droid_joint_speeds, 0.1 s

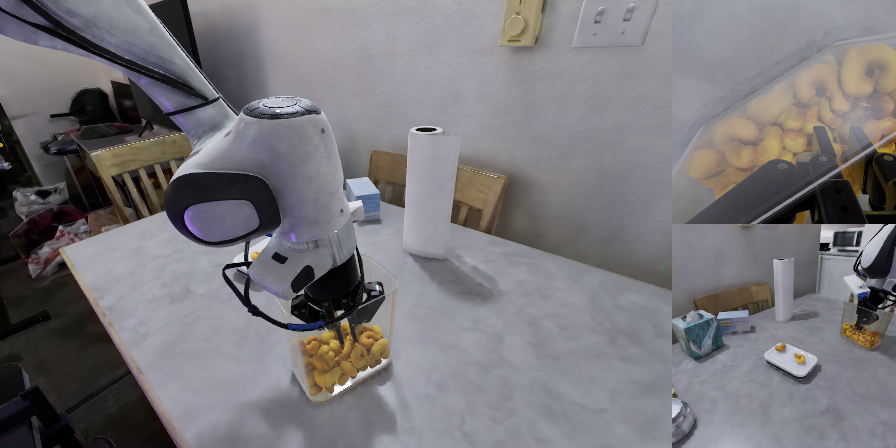R joints 5 28 -19 -128 35 163 90, 552 -177 57, 19 -3 -98, 68 -72 16, 17. Camera 289 -425 440, 63 61 -48, 68 -73 -5

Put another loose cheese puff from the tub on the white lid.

[-0.03, 0.06, 0.04, 0.04, 0.02, 0.01, -0.01, 0.81]
